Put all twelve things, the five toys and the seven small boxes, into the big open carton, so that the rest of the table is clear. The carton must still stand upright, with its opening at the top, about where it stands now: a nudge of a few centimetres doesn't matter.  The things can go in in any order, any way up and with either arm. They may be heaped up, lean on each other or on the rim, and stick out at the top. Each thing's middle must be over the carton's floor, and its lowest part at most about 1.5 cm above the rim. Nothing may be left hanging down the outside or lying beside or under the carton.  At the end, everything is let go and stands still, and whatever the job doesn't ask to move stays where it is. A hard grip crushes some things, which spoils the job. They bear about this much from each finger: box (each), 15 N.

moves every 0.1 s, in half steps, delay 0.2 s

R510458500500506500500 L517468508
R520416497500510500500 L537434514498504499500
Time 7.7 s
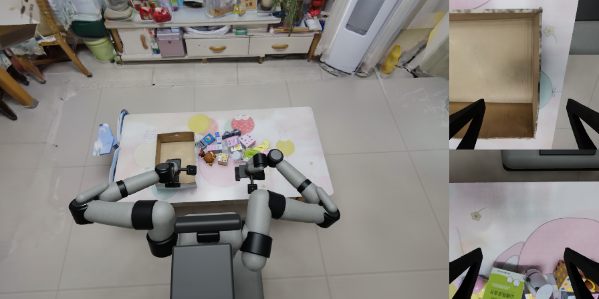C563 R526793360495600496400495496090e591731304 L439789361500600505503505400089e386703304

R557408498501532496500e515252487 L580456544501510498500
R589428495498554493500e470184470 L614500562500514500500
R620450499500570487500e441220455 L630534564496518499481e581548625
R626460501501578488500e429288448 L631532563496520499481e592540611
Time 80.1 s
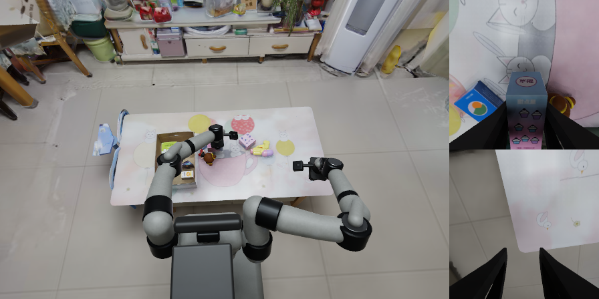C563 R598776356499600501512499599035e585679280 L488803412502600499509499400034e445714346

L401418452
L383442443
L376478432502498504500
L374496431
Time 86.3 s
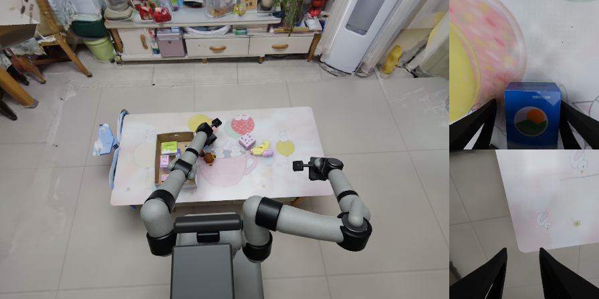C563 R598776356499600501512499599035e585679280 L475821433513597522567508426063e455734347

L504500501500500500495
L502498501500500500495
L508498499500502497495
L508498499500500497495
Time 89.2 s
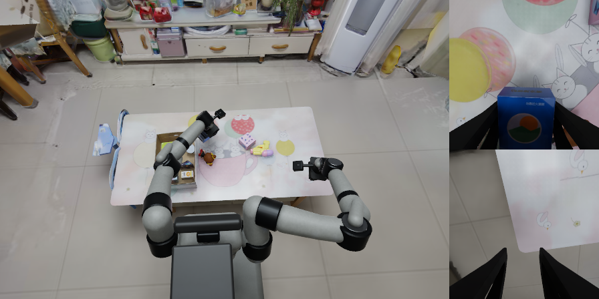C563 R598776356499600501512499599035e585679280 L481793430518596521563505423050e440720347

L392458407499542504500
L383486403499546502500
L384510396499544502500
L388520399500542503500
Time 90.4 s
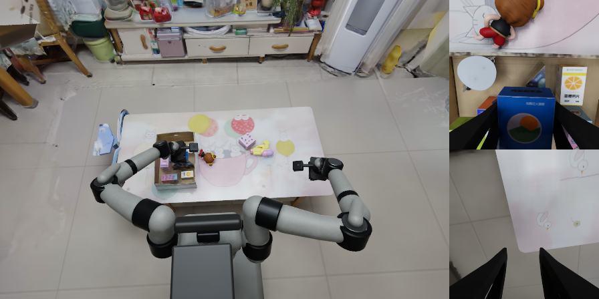C563 R598776356499600501512499599035e585679280 L446800393525596508508507400050e396708321

L502514501
L500508500
L500504500500500500514
L500504500500500500514
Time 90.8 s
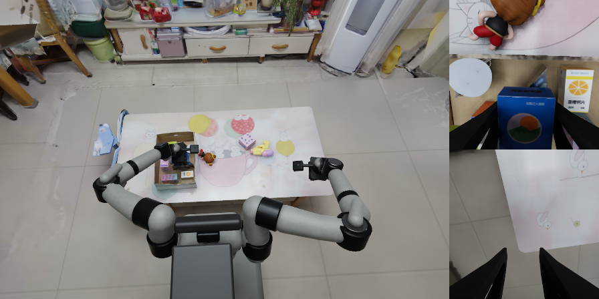C563 R598776356499600501512499599035e585679280 L446803393526596508508506400050e397710322

L502504501501500498509
hold
hold
hold
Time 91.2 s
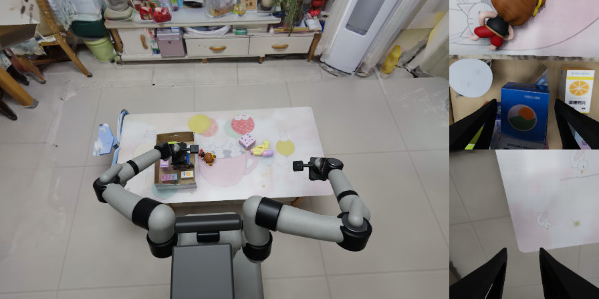C563 R598776356499600501512499599035e585679280 L447804393526596509507507401063e397710322

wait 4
L506460499500504503500
L511420499501508506500
L546410513503526520500
L565424530504540534500
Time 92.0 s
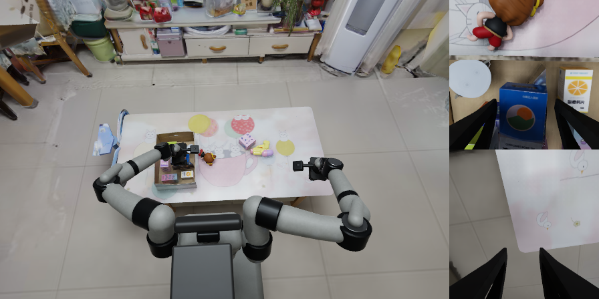C563 R598776356499600501512499599035e585679280 L449799392525597507504506400063e399708324

L592462528500550536517
L591488527499550534517
L579510528495548536509
L582522525490550535500
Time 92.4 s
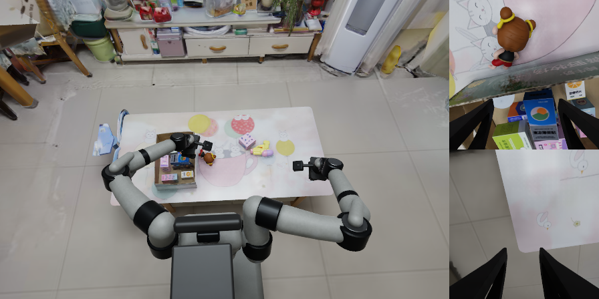C563 R598776356499600501512499599035e585679280 L462790398503600504472505404078e411702332

L573548516490546530500
L558570507489540527500
L528572494491522515500
L511556489494508505500e517542508
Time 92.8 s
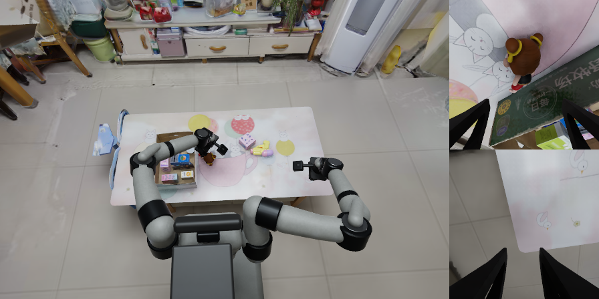C563 R598776356499600501512499599035e585679280 L475799403481598501444490418079e427707342

L501526496
L496506502
L497496500
L498494503
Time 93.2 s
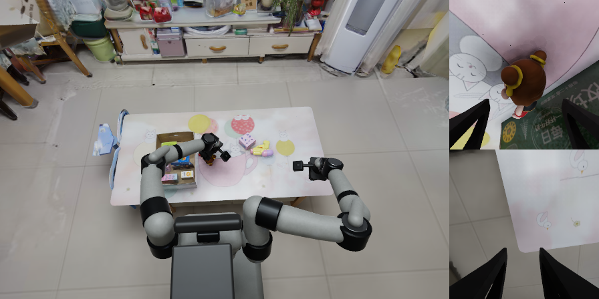C563 R598776356499600501512499599035e585679280 L476807401479598499441486421079e432713344

L498494503
L498494503
hold
hold
hold
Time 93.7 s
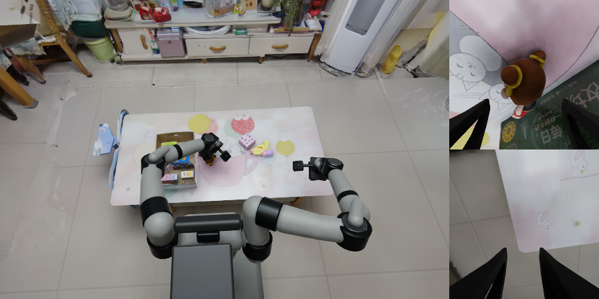C563 R598776356499600501512499599035e585679280 L476807401478598499441486421079e432713344

L494520498
L491542495
L496550492
L503544490
L506532492501502498495
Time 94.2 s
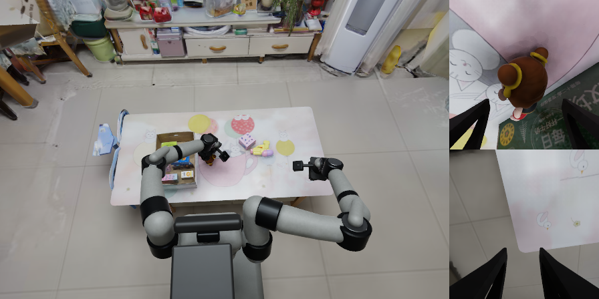C563 R598776356499600501512499599035e585679280 L474812401477597498442485420079e433716344

L504524495501500498495
L502520497501500498492
L501516498501500498492
L504508498501500498492
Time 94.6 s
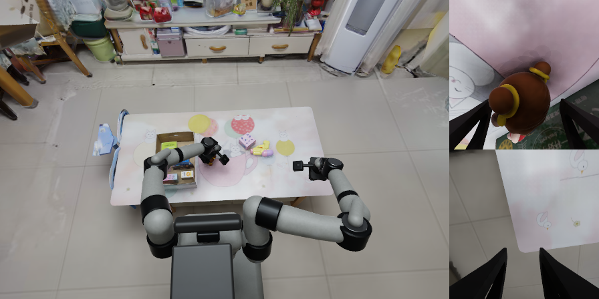C563 R598776356499600501512499599035e585679280 L474817400478598498442486420071e433719344

L504506498500500500492
L506504499500502500492
L504504498500502500492
L502504497501500498492
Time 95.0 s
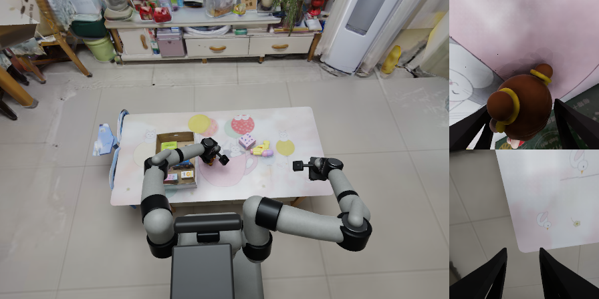C563 R598776356499600501512499599035e585679280 L474817400478598498442486420059e433720344

L502504497501500498492
L501504498500500500492
L501502498500500500492
L502502497500500500492
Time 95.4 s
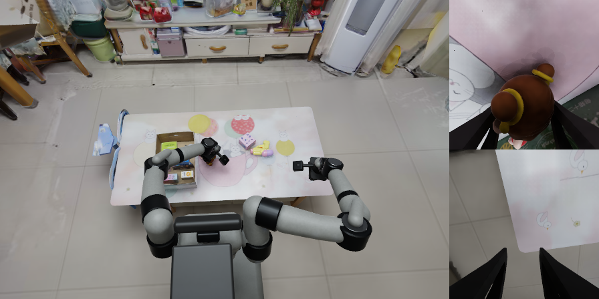C563 R598776356499600501512499599035e585679280 L474817400478598499442486420048e434720344

L501502498500500500495
L498502499500500500495
L498502499500500500506
hold
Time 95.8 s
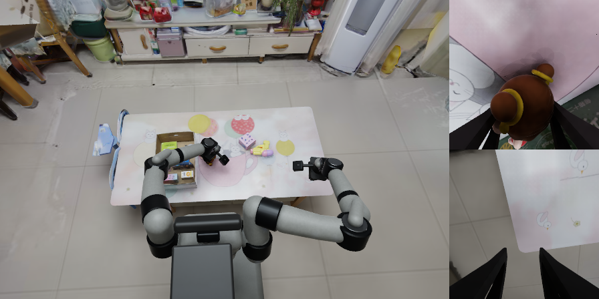C563 R598776356499600501512499599035e585679280 L474817400478598499442486420048e434720344

hold
hold
L502486501
L502470504
L506446505
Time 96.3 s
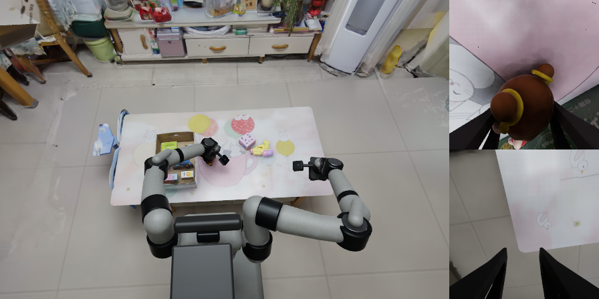C563 R598776356499600501512499599035e585679280 L475817400478598499442486420048e434719344

L499426512
L489404514503500502500
L486388512504502501500
L463372499507508500500
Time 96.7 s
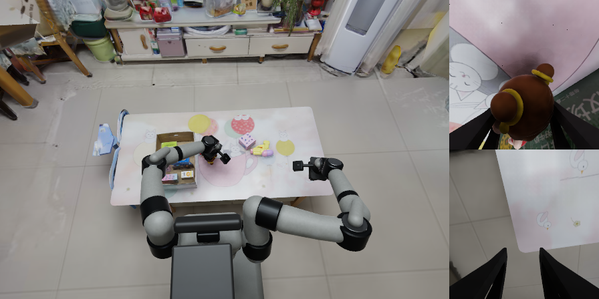C563 R598776356499600501512499599035e585679280 L476807399478598498440485421048e430711343

L441364488507512500500
L406388468508516503500
L383416456509516505500
L372450440509518505500
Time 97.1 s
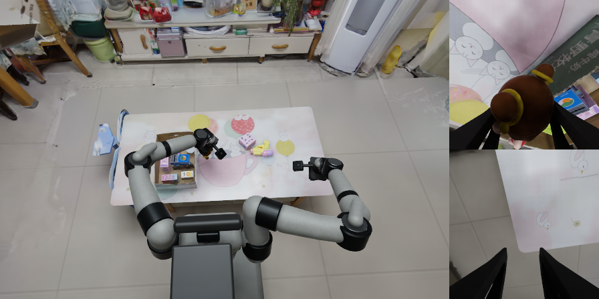C563 R598776356499600501512499599035e585679280 L467783396479598505433489427048e419696334

L371466439510518503500
L374488441512518504500
L377504443512516504500
L401542449508514503500e454504432
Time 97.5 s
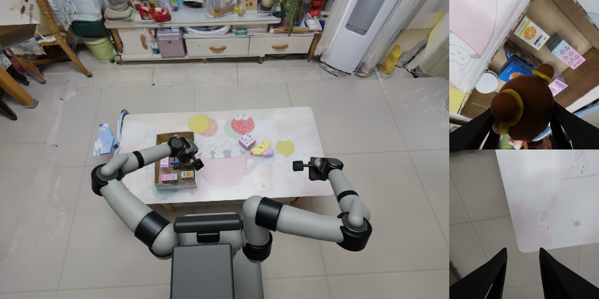C563 R598776356499600501512499599035e585679280 L442780382478597513423491437048e404685317

L422568463509510502500e465524463
L458578476504506501500
L483576482
L497546508
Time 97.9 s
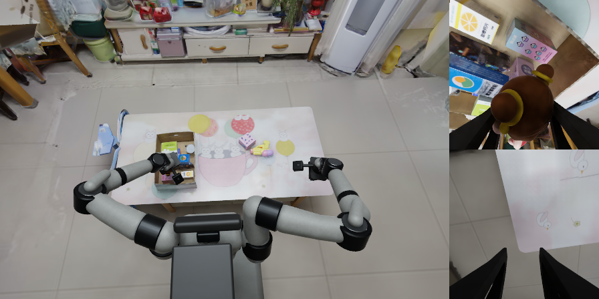C563 R598776356499600501512499599035e585679280 L426793371477596518419492443048e397686308

L499534512
L500522510
L500518507
L500508507
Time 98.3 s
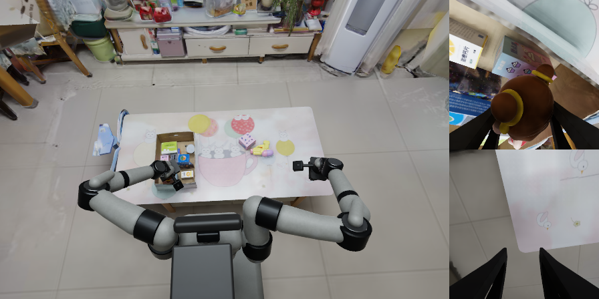C563 R598776356499600501512499599035e585679280 L425802372478596519419492443048e396691311

L498500506
L498496506502502501514
L498496506502502501514
L500496507502502501509
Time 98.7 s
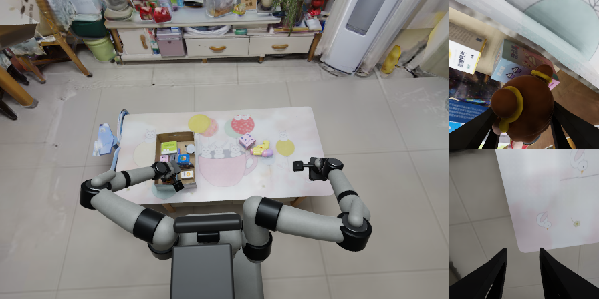C563 R598776356499600501512499599035e585679280 L425803372478595519418492443052e396692312

L500496507
L500496507
L499496504
hold
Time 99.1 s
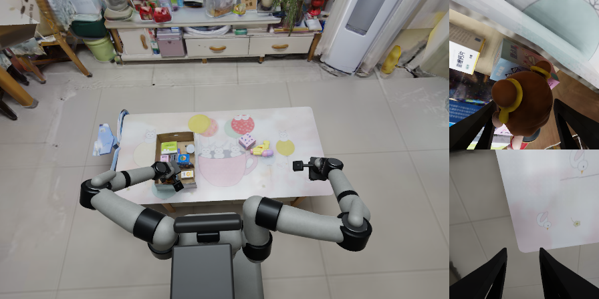C563 R598776356499600501512499599035e585680281 L425803372477595520418492443060e396690310

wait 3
R467506533 L497456498500492497500
R436514567500500503500 L491412495501486496500
R395522598501494511500 L465398486506464489500
R381528603499494514500 L444416472508444483500
R385528601499496512540 L430446459505432484500
R388526603500498513540 L433462459503432482500
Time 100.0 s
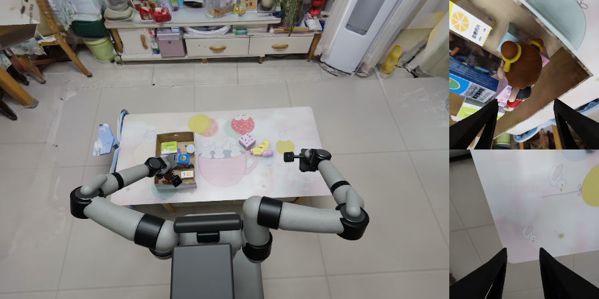C563 R584779373497600502513499599035e587687292 L420787370481597518432501427060e394684300

R386528602499498514537 L440474459503436482500
R388530600497498513518 L441480462503436482500
R389546596499496512508 L444484465502434484500
R391560593500496510500 L444486465502434484500
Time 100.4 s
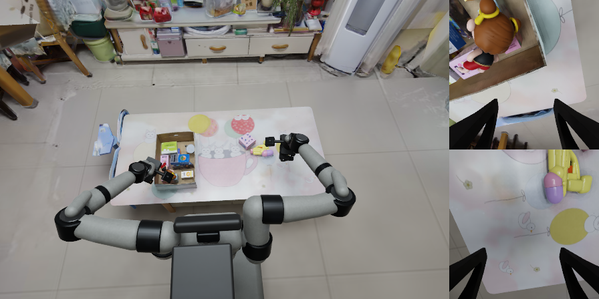C563 R564783394489599502514499599086e586700310 L408782361486598512473508404060e391682285

R411586570498496509500e459602577 L446490461499436484500
R427602552498496509500e457602560 L446494459498434486500
R457596520495498506500 L442494458497434488500
R478574503 L437492457495434486500
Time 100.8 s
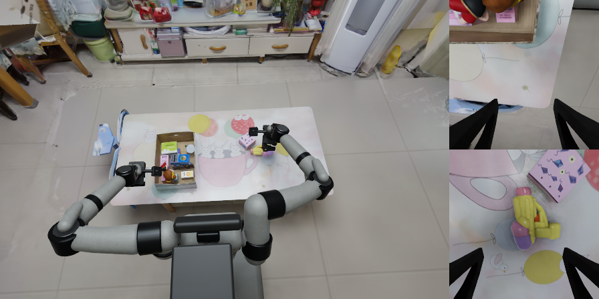C563 R549795410485599504512497599087e580714325 L398779356491599508513509401060e391681277

R486530505 L425492453496432489500
R495504509 L419492448495434491500
R494494511 L432494450493450492500
R494494511 L440492459495464496500
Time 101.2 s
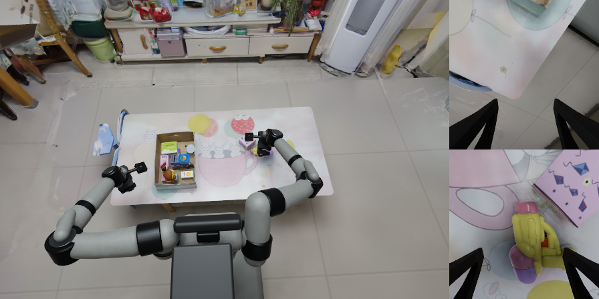C563 R546809409482598499512503599087e576724329 L386777347498600503556504417060e391681272

R495494509 L472498474496480495500
R495494509 L491500485497490498500
R497496508 L503502492
R496496505 L505502494
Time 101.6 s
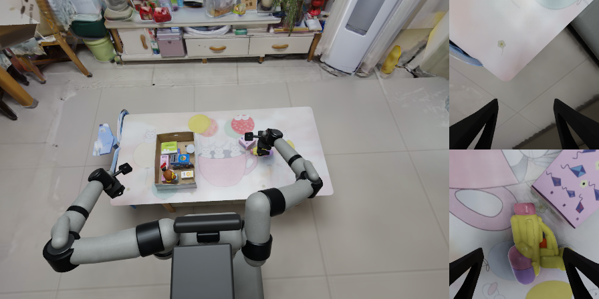C563 R546808410482598500512502599087e576724329 L376776342499600501572502431060e391680268

R500496503 L504502495
L504502495
L502502497
hold
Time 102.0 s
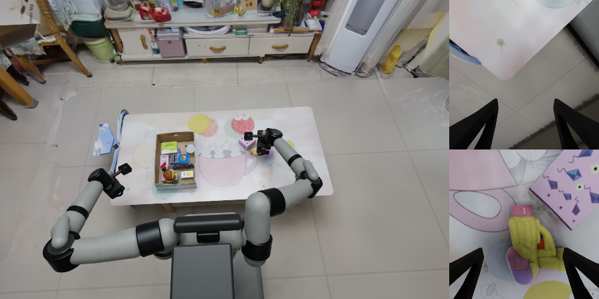C563 R545808411482598501511501599087e575724329 L376776341499600501573501432060e391680268

hold
R499524502
R499546504
R497552500
R493554490
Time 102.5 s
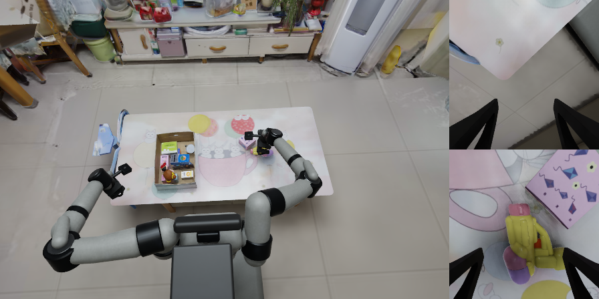C563 R546809413483599503512499599087e575726330 L376776341500600500573501432060e391680269

R495542491497500500494
R496532495499500502494
R497522498499500502488
R499520494498500499488
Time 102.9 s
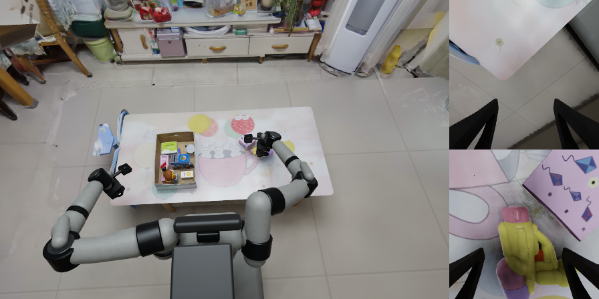C563 R546817412483598503511499599081e573729331 L376776341500600500573500432060e391680269

R498514493500500500488
R498510493499500502488
R497510490497500500488
R496508492497500500488
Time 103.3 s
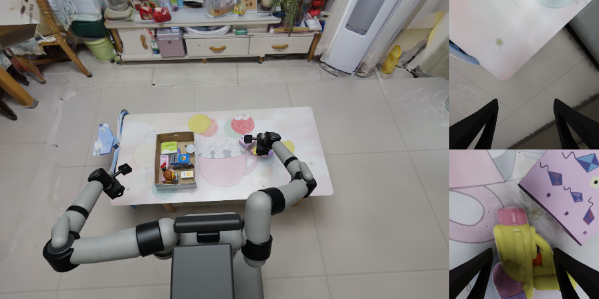C563 R546818413483598503511499599061e572730331 L376776341500600500573500432060e391680269

R498508493497500500488
R499508492497500500488
R498508493497500500488
R499506494497500500488
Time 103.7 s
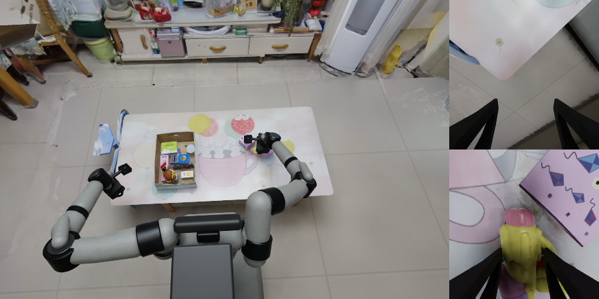C563 R546818413483598503511499599043e572731331 L376776341500600500573500432060e391680269

R498504496499500502488
R498504496499500502494
R498504496497500500494
R500504497498500499494
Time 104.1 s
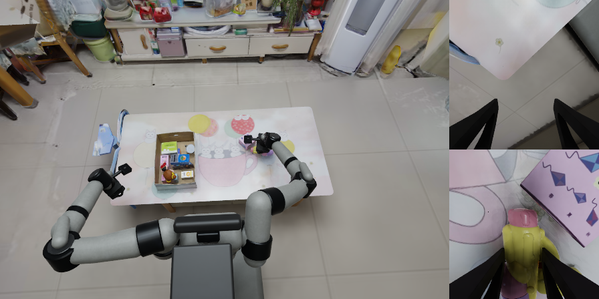C563 R546818413483598503511499599040e572731331 L376776341500600500573500432060e391680269

R498502499499500502504
R497502498
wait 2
R494460498
R488416499
R453396499503494500500
R429382516508494496500
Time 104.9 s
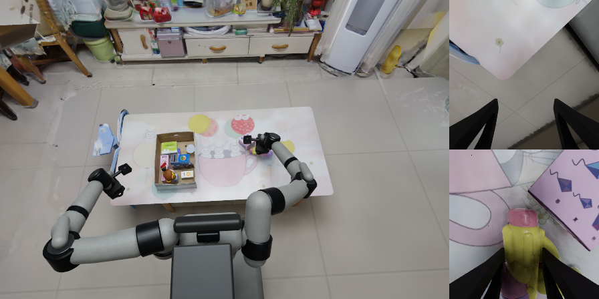C563 R542816408481598498510504599040e573729331 L376776341500600500573500432060e391680269

R394410507506490499500
R371442497503486500500
R364454494503486500500
R364458494504484501500e450510535
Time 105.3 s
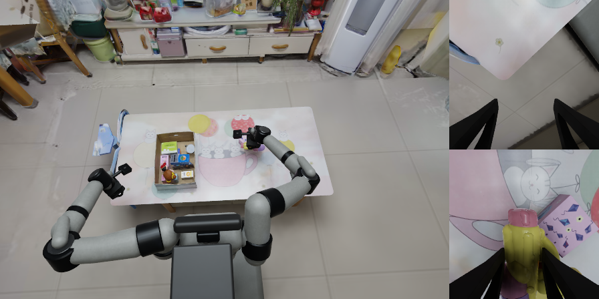C563 R528800410483599501507500600040e572723333 L376776341500600500573500432060e391680269

R364454499504484501500e444510537
R364454499504484501500
R363456498504482501500
R367458496504484501500
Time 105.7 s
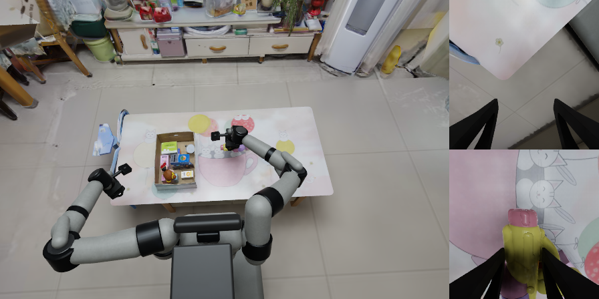C563 R497795406482598497495502600040e559725341 L376776341500600500573500432060e391680269

R368458497506484499500
R367458496504484498500
R362458495503484500500
R362456495504484501500
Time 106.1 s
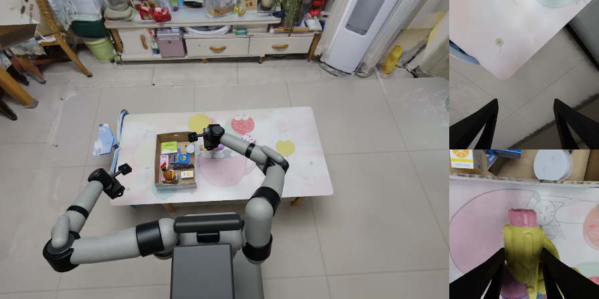C563 R470790404483598495484502599040e542725347 L376776341500600500573500432060e391680269

R362460492504486501500
R362462490504486501500
R370486489504488501500
R379508490504490501500
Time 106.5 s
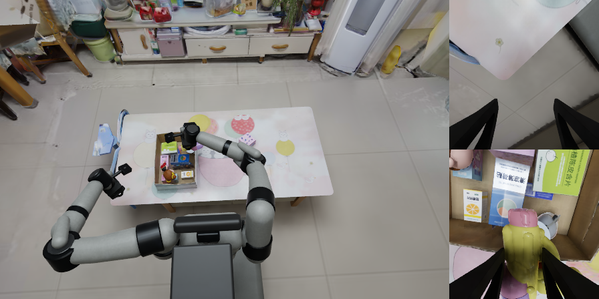C563 R444785402484598494475502597040e520723350 L376776341500600500573500432060e391680269

R422530496503494502500
R460546497
R491544508
R503536512
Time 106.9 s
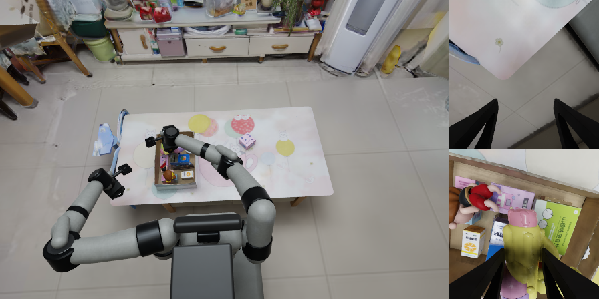C563 R426790399484598494469501595040e503723347 L376776341500600500573500432060e391680269

R500520510
R492510507
R497502510
R500496510
